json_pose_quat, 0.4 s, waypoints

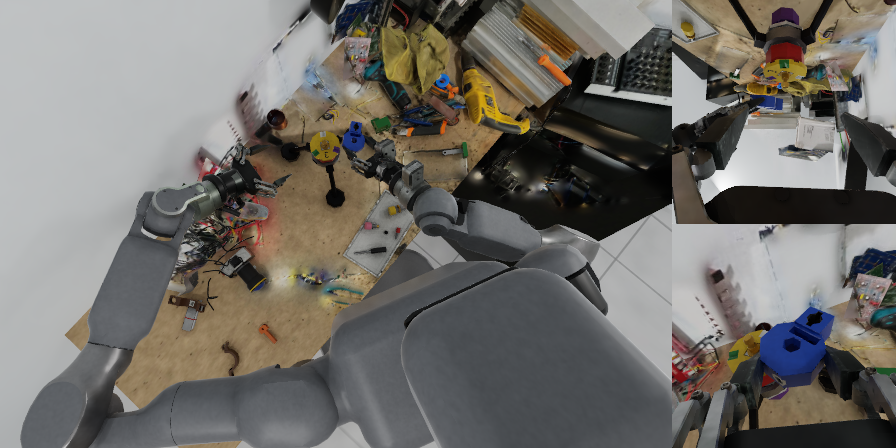R 447 -74 211, 85 27 -45, 24 -96 -12, 56. L 459 121 265, 22 -80 -56, 97 24 5, 87. Camera 172 95 1094, 11 -5 -99, -39 -92 0
{"right": {"position": [0.447, -0.074, 0.211], "rotation": [0.114, -0.847, -0.069, -0.514], "gripper": 0.056}, "left": {"position": [0.459, 0.121, 0.265], "rotation": [0.382, 0.553, 0.688, -0.273], "gripper": 0.087}}

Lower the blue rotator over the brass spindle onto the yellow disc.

{"right": {"position": [0.469, -0.031, 0.223], "rotation": [0.058, -0.858, -0.041, -0.509], "gripper": 0.015}, "left": {"gripper": 0.088}}
